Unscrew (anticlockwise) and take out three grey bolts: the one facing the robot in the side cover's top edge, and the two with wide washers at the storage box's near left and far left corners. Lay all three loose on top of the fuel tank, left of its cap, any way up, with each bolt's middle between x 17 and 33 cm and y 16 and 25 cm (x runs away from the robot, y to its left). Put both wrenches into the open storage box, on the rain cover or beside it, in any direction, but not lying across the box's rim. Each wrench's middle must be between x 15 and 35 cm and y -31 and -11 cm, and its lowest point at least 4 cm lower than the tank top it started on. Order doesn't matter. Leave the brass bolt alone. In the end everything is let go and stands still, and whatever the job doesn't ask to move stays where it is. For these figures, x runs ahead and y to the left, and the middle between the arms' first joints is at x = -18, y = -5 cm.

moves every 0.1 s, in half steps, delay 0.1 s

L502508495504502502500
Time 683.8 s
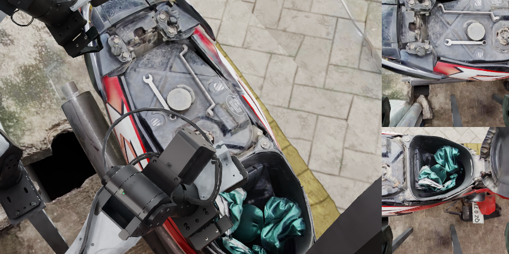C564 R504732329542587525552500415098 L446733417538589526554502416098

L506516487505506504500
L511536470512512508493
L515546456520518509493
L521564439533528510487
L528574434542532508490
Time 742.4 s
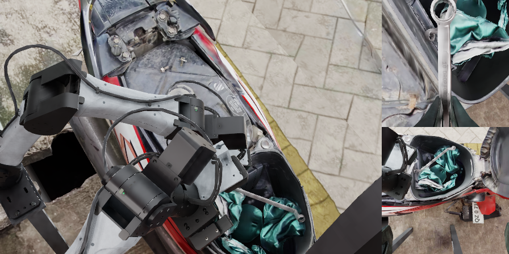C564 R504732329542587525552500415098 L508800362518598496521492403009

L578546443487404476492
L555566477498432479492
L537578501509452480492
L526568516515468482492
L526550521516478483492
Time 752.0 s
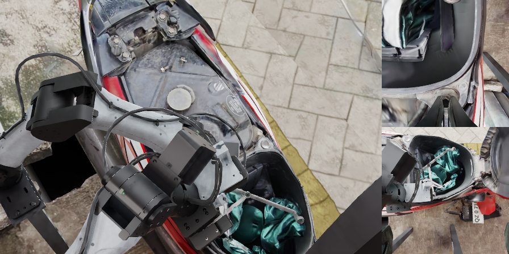C564 R504732329542587525552500415098 L494812364499600500431499427007

L498504499502336501494
L496504498502334501494
L498504499502352501494
L498504499502372501494
L498496499502412501494
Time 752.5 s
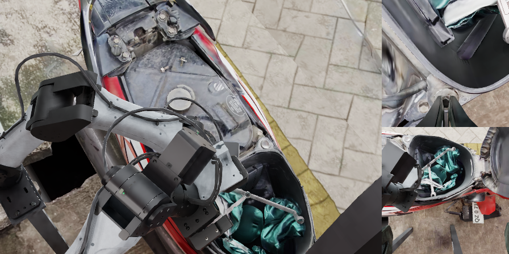C564 R504732329542587525552500415098 L494812364499600500507500400007

L498486499500446500494
L497468501500470500494
L497450501500484500494
L499422506502490501494
L500398513503494499494
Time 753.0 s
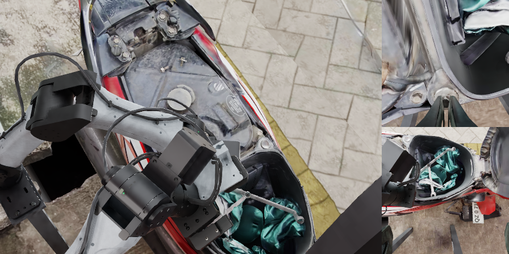C564 R504732329542587525552500415098 L494809363498600499534500406007

L495380531502494495494
L486372546501492492494
L464398580504490482494
L449428602504490476493
L434460621510490469493
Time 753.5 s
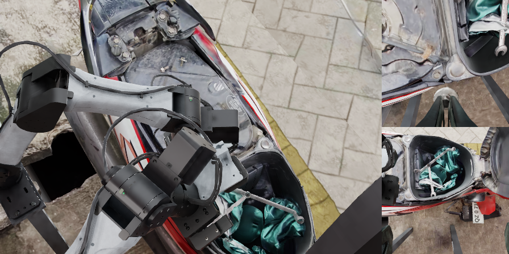C564 R504732329542587525552500415098 L492793372504600498540497408007

L441478629513488462493
L453486632521488454493
L463484635524488452494
L470480638531488451493
L475478642536488450494
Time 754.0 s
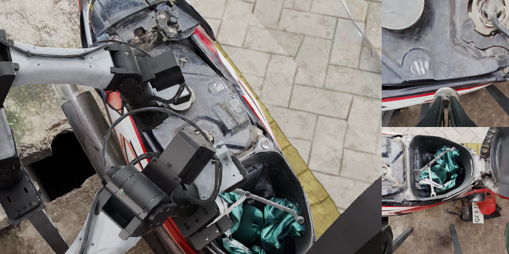C564 R504732329542587525552500415098 L473792400522597507553494415007

L475478636540488456493
L477474632541488459493
L489480616538492469493
L497488602533494476494
L517502574524500487493
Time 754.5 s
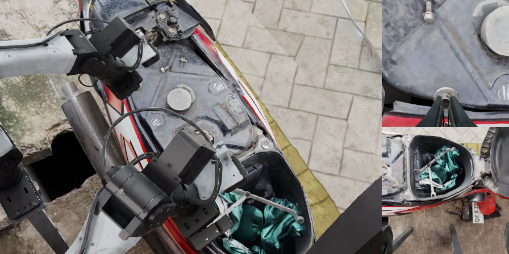C564 R504732329542587525552500415098 L463793423537589526562497421007

L527518552513502495494
L527526532506502501493
L526516525
L529496528507500494493
L527494528507500494493
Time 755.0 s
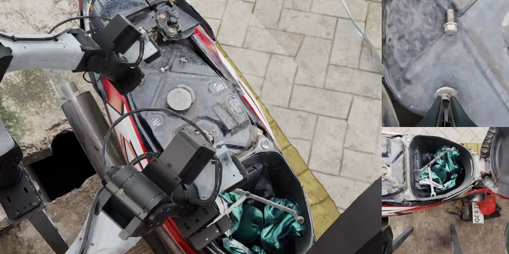C564 R504732329542587525552500415098 L465799427535590526561499421007

L524500524505500498493
L518508519
L514514517502500501493
L509520513500500504493
L505520509
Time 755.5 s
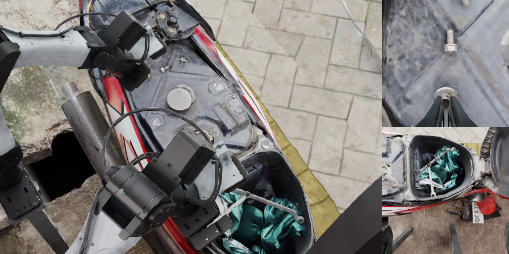C564 R504732329542587525552500415098 L469799430537589527561499421007

L498520505499498506493
L491520500499498506493
L491520500499498506493
L491520500499498506493
L491520500499498506493
L491520500499498506493
L491520500499498506493
L490520498499498506493
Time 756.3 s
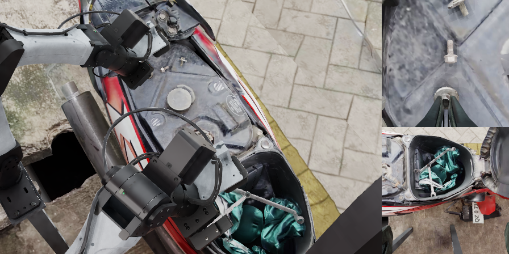C564 R504732329542587525552500415098 L470799431538588527561498420007

L488520497499498508493
L488520497499498508493
L488510497497498507514
L489498495497498507511
L489500495497498507509
L497490503
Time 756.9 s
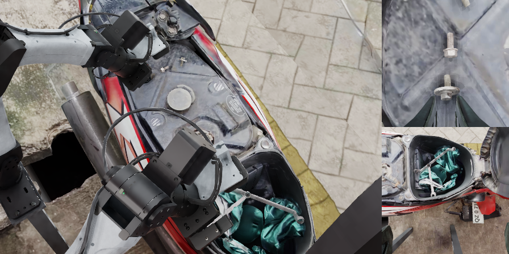C564 R504732329542587525552500415098 L468801430535591524561498420018

L503476508
L504464511508498497500
L501438507508498497500
L498412505509498495500
L496382505510498493520
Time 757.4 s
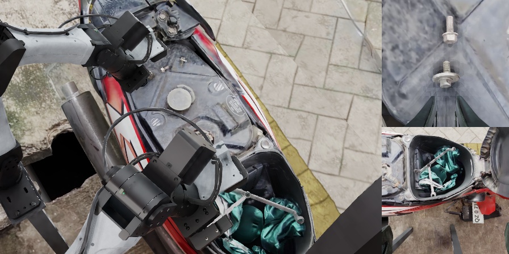C564 R504732329542587525552500415098 L467800428532592522561498421018

L491368500510498492520
L488382497509498495523
L481402494505498498513
L483432494504498502511
L485446495504498502505
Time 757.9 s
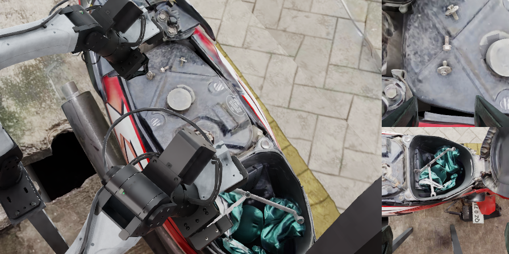C564 R504732329542587525552500415098 L466781428535591524561498421052

L489458500
L496462505506500496500
L501462507510500493500
L504462511510498492500
L504460511510498492500
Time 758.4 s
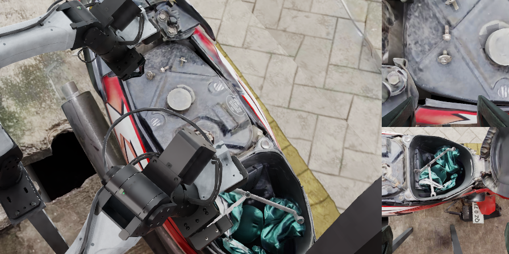C564 R504732329542587525552500415098 L464781426532592522561498421054

L504462511510498492500
L504462511510498492500
L506462511510498492500
L506462511510498492500
L506462511510498492500
L506462511512498492500
L506462511510498492500
L506464511510498493500
L505470509510498493500
L505474509507498494500
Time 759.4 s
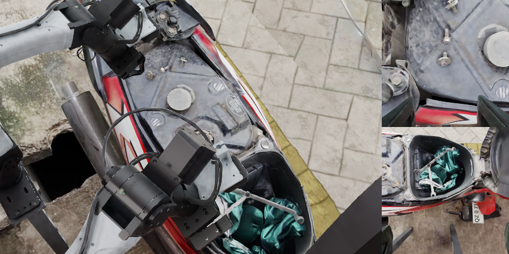C564 R504732329542587525552500415098 L464779427533591523561498421054

L503476508507500494500
L504478506507500494500
L503478508507498494500
L503478508506498496500
L503478508508498497500
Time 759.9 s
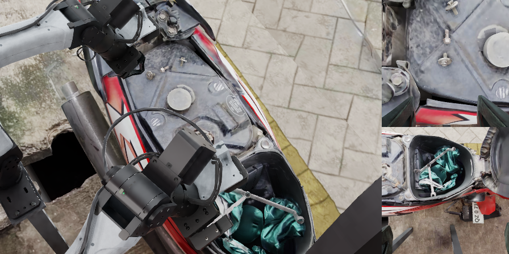C564 R504732329542587525552500415098 L464779427533591523561498421054

L503478508506498496500
L503478508507498494500
L506478507507500494500
L505478509507500494500
L505478509507498494500
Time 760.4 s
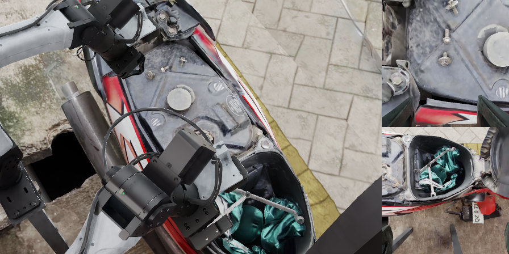C564 R504732329542587525552500415098 L464779427533592523561498421054

L503478508509498495500
L503478508509498495500
L503478508507498494500
L505478509507500494500
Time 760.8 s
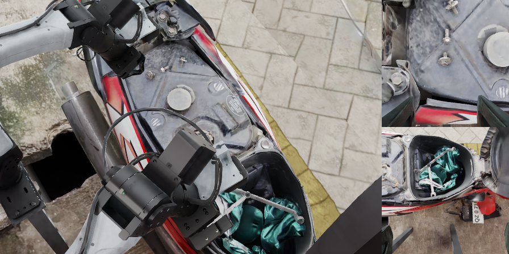C564 R504732329542587525552500415098 L464779427533591523561498421054

L506478507507500494500
L505478509507498494500
L503478508509498495500
L503478508509498495500
L505478509507498494500
L506478507507500494500
done
